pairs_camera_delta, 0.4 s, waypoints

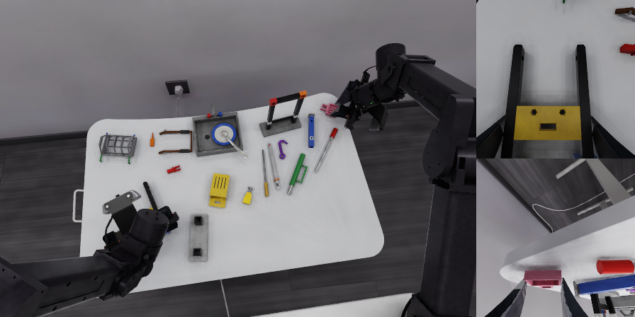R 266 -136 832, -43 15 89, -41 84 -35, 35. L -224 147 717, -24 -22 94, 89 -43 12, 82. Camera 743, 0 -37 -93

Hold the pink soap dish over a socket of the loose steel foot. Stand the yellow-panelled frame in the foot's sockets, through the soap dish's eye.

R: position x=-29 y=+10 z=-67 rotation rx=+0.3 ry=-0.6 rz=-4.0 grip=-35 | L: position x=-1 y=-9 z=-20 rotation rx=+0.5 ry=-0.2 rz=-0.1 grip=-41
